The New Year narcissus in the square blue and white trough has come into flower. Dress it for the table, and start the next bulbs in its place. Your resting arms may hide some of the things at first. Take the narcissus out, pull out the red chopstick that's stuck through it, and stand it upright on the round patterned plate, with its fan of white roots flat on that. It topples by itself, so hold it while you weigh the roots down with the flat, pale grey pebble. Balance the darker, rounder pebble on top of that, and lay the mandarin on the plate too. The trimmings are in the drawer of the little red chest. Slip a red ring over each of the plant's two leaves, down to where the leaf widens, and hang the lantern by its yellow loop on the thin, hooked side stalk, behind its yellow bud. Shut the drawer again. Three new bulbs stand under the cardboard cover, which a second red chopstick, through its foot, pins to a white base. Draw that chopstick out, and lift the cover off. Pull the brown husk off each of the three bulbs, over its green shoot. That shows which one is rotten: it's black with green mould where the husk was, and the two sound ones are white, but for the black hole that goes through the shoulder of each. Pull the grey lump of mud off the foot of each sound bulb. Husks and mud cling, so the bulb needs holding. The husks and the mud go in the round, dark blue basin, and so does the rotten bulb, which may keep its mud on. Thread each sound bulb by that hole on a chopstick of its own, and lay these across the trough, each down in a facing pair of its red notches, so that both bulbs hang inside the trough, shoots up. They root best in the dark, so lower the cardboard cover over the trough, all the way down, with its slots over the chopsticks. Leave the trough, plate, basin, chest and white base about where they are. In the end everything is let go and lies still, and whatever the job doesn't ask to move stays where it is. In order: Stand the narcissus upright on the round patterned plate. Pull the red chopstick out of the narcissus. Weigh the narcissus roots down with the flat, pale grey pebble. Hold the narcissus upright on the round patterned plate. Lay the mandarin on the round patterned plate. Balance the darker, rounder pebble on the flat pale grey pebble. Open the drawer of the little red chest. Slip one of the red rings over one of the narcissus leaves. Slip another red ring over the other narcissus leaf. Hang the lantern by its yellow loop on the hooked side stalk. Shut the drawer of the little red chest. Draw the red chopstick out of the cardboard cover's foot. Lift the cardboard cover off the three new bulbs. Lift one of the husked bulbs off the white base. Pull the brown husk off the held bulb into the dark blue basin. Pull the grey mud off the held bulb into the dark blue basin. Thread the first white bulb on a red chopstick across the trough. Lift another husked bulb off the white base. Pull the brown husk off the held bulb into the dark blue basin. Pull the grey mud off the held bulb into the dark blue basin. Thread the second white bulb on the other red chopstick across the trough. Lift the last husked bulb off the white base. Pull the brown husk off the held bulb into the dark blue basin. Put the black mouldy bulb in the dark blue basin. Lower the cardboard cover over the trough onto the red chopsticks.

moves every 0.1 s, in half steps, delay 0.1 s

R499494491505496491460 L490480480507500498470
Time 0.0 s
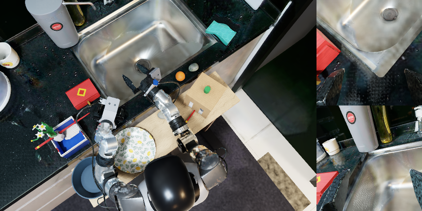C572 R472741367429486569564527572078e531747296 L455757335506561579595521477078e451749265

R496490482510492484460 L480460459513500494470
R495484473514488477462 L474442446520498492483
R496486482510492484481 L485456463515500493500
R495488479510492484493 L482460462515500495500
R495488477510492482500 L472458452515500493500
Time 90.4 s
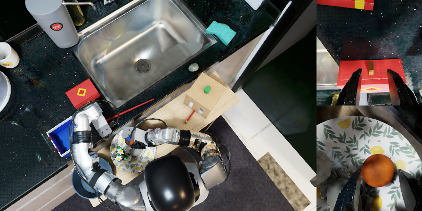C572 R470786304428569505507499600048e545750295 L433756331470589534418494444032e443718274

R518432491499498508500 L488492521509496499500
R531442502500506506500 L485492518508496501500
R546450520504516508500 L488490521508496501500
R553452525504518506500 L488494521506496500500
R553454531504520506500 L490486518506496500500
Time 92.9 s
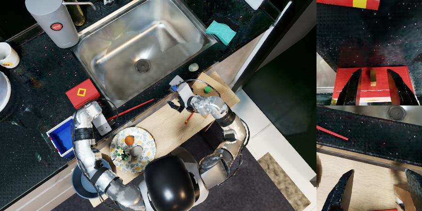C572 R519754347448570550568498573067e571731301 L431760334470589534418494443032e444719276

R530476559502522507500 L496474511507496498500
R546472573504528508500 L496476511507496498500
R535476557504520506500 L496474511509496499500
R539480558507520505500 L498472512509498499500
R543478564507524505500 L498472512509498499500
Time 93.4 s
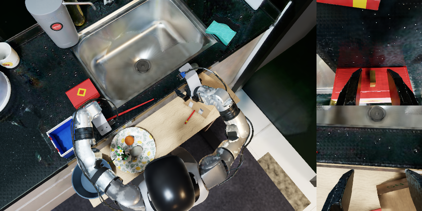C572 R526753356453570554577502564067e572726303 L431761334470589534418494443032e445719277

R553478574508528503500 L496474511509498499500
R541480559508522503500 L498474512509498499500
R538484549508518503500 L496474511509498499500
R533484544509516503500 L496474511509496499500
R532484543509516503500 L496474511508496501500
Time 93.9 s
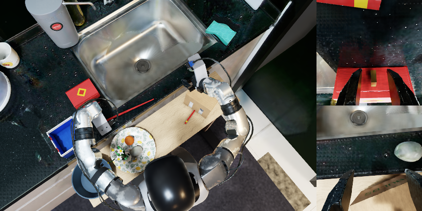C572 R534753366462570561586502551067e571723304 L431761334470589534418495443032e445719277

R525482538510512501500 L494474511508496501500
R522480535510510501500 L496474511509498499500
R515482529510508501500 L497474509509498499500
R516482527508508503500 L497474509507496498500
R512480525509508503500 L497474509507496498500
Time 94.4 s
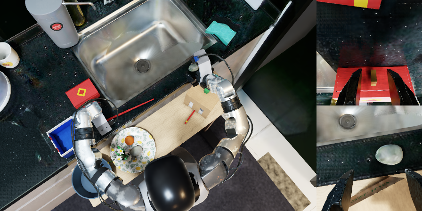C572 R539754371467570564589501545067e570722305 L431760334470589534418494443032e445719277

R512480525508506503500 L496476511507496498500
R510480525510506501500 L498472512509498499500
R510482520508506501500 L496472511509498499500
R505480517510504501500 L498472512509498499500
R502480513508502503500 L496472511509498499500
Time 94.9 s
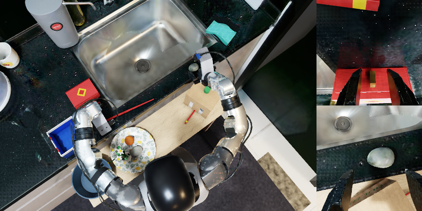C572 R541754373469569565591501542067e569722306 L431761334470589534418494443032e445719277

R498478512508500503500 L496472511508496501500
R500480513508500503500 L496472511509496499500
R498480512508500503500 L495472513509496499500
R500480513508502501500 L497472514509498499500
R500478513510502501500 L496472511509498499500
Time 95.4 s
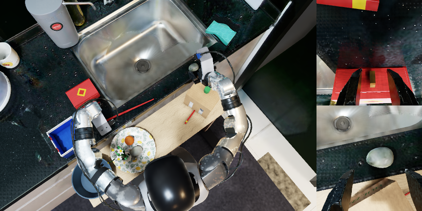C572 R541754373469570565591501542067e569722306 L431761334470589533418494443032e445719277

R499480510509500503500 L496472511508498501500
R497478509509500503500 L498472512508498501500
R499480510508500503500 L496474511508496501500
R503484510508502503500 L498472512509498499500
R501484509506500502500 L498472512509498499500
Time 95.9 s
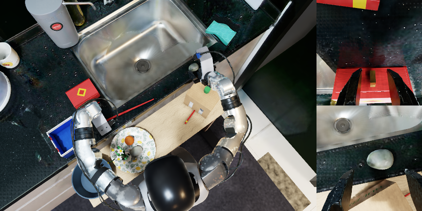C572 R541753374469569566591501542067e569722306 L431761334470589534418494443032e445719277

R501484509506502502500 L498474512509498499500
R503486510506502500500 L496474511509496499500
R501482509508502501500 L496474511509496499500
R500482511508500503500 L496474511509496499500
R499482508508500503500 L496474511509498499500
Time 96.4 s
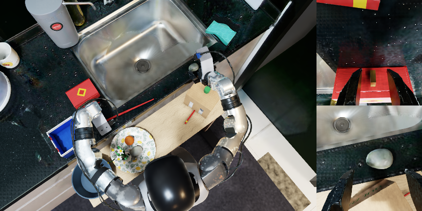C572 R541753374469569566591501542067e569722306 L431760334470589534418494443032e445718277

R499484508508500503500 L496474511509498499500
R500482511508502503500 L497478509506498500500
R501482509508500503500 L497480509506498500500
R501484509508500503500 L497480508506498500500
R501484509508500503500 L499480508506498500500
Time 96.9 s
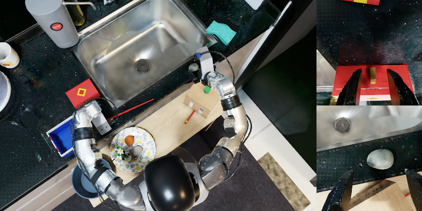C572 R541753374469569566591501542067e569722306 L430760334470589534418495443032e445718277

R503484510508502503500 L499480508506498500500
R503484510506502502500 L497482508507496498500
R503484510506502500500 L499482508507498498500
R503486510506502500500 L499484508507498498500
R501484509508500503500 L499484508
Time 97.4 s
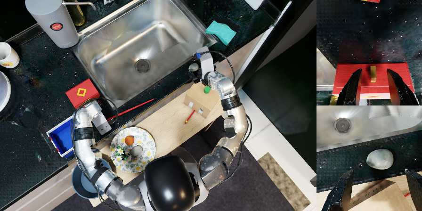C572 R541753374469569565591501542067e569722306 L430759335469588535418494443032e445718277

R499482508508500503500 L497484508505498498500
R499484508508500503500 L498484506
R501484509508502501500 L498484506
R501484509508502503500 L499482508
R503484510506502502500 L499482508506498500500
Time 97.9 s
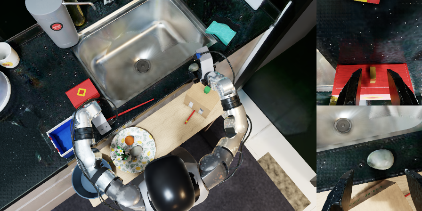C572 R541753374469568566591500542067e569722306 L430760334470589535418495442032e445718277

R501486509 L499482508
R504488508 L499482508506498500500
R499484508508500503500 L498484506
R499482510508500503500 L500484506505498498500
R499482510508500503500 L497484508505498498500
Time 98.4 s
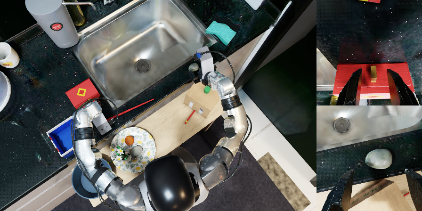C572 R541753374470569566591501542067e569722306 L430759335469588535418494443032e445718277

R499484508508500503500 L499484508505498498500
R499482508508500503500 L499482508505498498500
R499482508508500501500 L499482508507500498500
R501484509508500501500 L499482508506500500500
R501484509508500501500 L501480509506500500500
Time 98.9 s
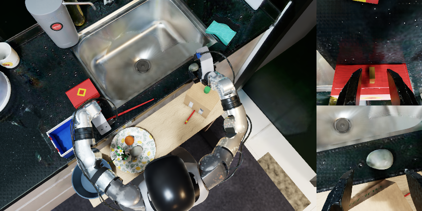C572 R540753374469569566591501542067e569722306 L430759334470589535418495442032e445718277

R503484510506502502500 L499482508
R503486510506502502500 L499484508
R503486510506502502500 L499484508
R501484509508500503500 L499482508
R501484509508500503500 L499482508
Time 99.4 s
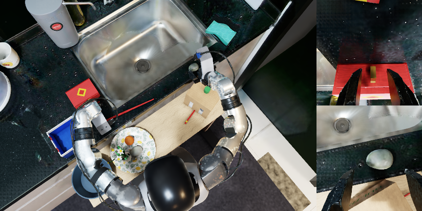C572 R541753374469569566591501542067e569722306 L430759335470589535418495443032e444718277

R501482509508500503500 L499484508
R501484509506502500500 L499484508
R501484509506502500500 L499482508505498498500
R500500517506496500500 L496484511507498498500
R495510526508492503500 L495484515507498498500
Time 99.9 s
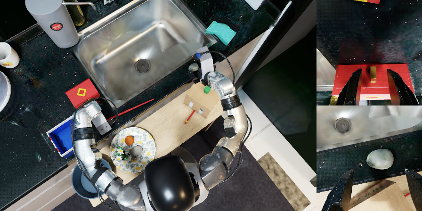C572 R540754374468569565590501543067e568722306 L430760335470589535418495442032e445718277

R496512530510492501500 L495484515508498501500
R496506530510496501500 L493484514506496500500
R495500528510498501500 L493484513506496500500
R495496526508498501500 L492486512506496500500
R497494522508498501500 L494484511506498500500
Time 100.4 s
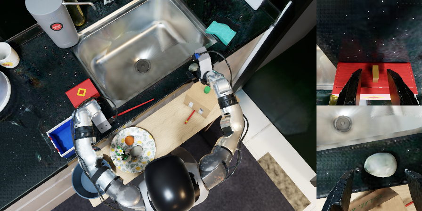C572 R540760377466569564589502546067e566723307 L430760336471588536419497442032e446718278

R497492520508500501500 L494484511506498500500
R495492520508500501500 L496482511506498500500
R493492521510500501500 L497482509506498502500
R495490521510500501500 L497482509
R496486518508498501500 L497482508
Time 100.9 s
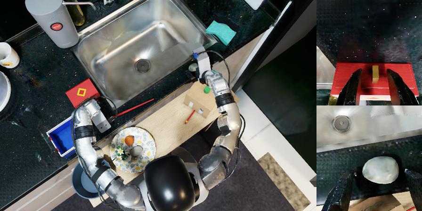C572 R539763379466569564589502546067e564723308 L430760337471588537419498441032e446718278

R499484515508498501500 L497482508
R498482512508500501500 L497482508
R495480513508500501500 L495484507
R496480511508500501500 L497484508
R497482509508498503500 L495484507
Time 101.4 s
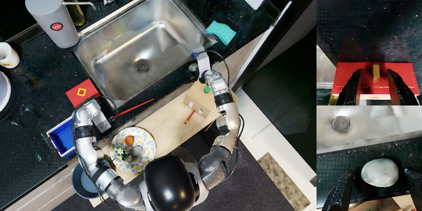C572 R539763380466569564589501546067e563723309 L430760337470588537419497441032e446718278

R497480509508498503500 L497482508
R497480509508498503500 L497484508
R499480510508500501500 L497482508
R499480510508500501500 L497482508
R499480510508500501500 L497482508
R499482510506500500500 L497482508
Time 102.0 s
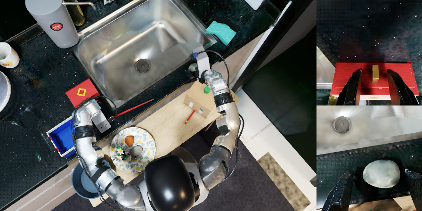C572 R538763380466568564589501546067e563723309 L430760337470588537419497441032e446718278

R500484511506500500500 L497482508
R500484511506500500500 L497482508
R499482510508498503500 L497482508
R497480509508498501500 L497482508
R496480511508498501500 L497482508
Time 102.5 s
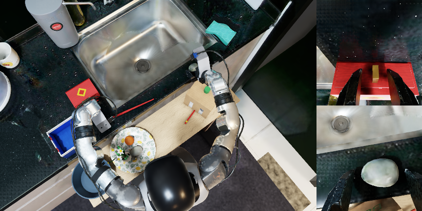C572 R539763379466569564589502546067e563723309 L429760337470588537419497441032e446718278

R499480510508500501500 L497482508
R499482510508500501500 L497482508
R499480510508500501500 L497482508
R499482510508500501500 L497482508
R499482510508498503500 L498488506
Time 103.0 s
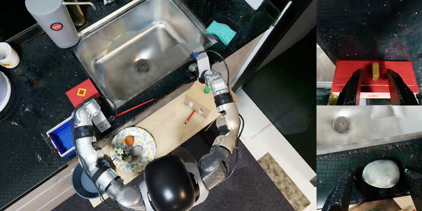C572 R538763380466568564589501546067e563723309 L429759337470588538419497441032e446717278

R501482509506500502500 L499492504
R501484509506500502500 L499492502
R501484509506500500500 L499494502
R500482511508500501500 L501494503
R500482511508500501500 L499494502
